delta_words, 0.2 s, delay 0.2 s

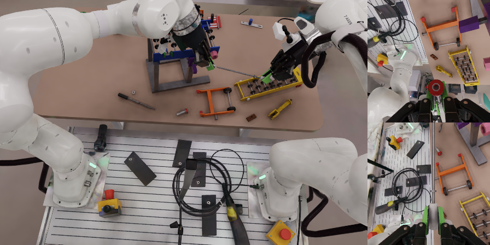R 293 782 510, -61 77 -21, 10 34 94, 14. L 97 753 540, 47 86 -21, 13 17 98, 11. Camera 1010, 1 92 40, 100 -1 0

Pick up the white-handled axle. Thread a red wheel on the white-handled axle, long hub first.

R right 0 tipaway 0 close 14 L right 12 down 3 near 1 tipaway 0 close 11
